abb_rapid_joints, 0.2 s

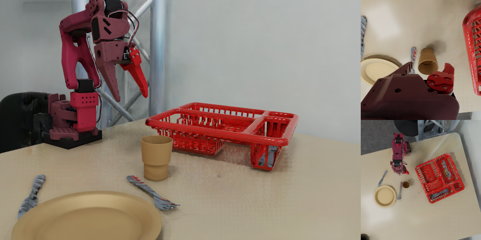R joints 15 -25 13 85 91, 177 -53 134, 25 -9 -96, 33 95 0, 49. Camera 534 -484 219, -48 85 -22, 86 50 4
MoveAbsJ [15.2,-24.7,12.8,84.7,91.0], vmax, fine, tool0;
g_MoveTo 49.4;

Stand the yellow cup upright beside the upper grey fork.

Stop;
